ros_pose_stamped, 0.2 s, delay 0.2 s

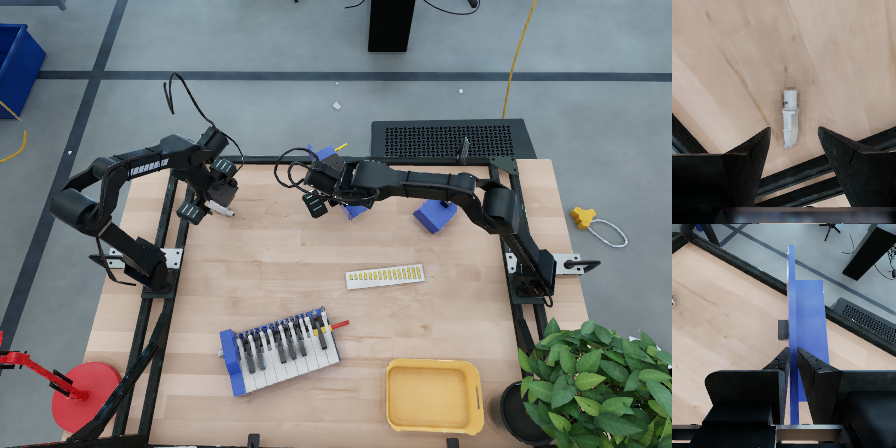R 221 19 115, 53 23 -81, 50 -86 9, 8. L 213 346 45, -1 -3 -100, -89 45 0, 55. Camera -293 -2 1013, 42 2 -91, 1 -100 -2
right_pose: {position: {x: 0.2215, y: 0.0195, z: 0.1152}, orientation: {x: -0.916, y: -0.261, z: -0.303, w: 0.039}}
right_gripper: {position: 0.0083}
left_pose: {position: {x: 0.2128, y: 0.3457, z: 0.0454}, orientation: {x: 0.525, y: -0.851, z: 0.009, w: 0.013}}
left_gripper: {position: 0.0548}

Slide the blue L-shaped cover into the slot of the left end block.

right_pose: {position: {x: 0.2138, y: 0.0224, z: 0.1198}, orientation: {x: -0.919, y: -0.233, z: -0.315, w: 0.052}}
right_gripper: {position: 0.0000}
left_pose: {position: {x: 0.2129, y: 0.3456, z: 0.0454}, orientation: {x: 0.525, y: -0.851, z: 0.009, w: 0.013}}
left_gripper: {position: 0.0549}
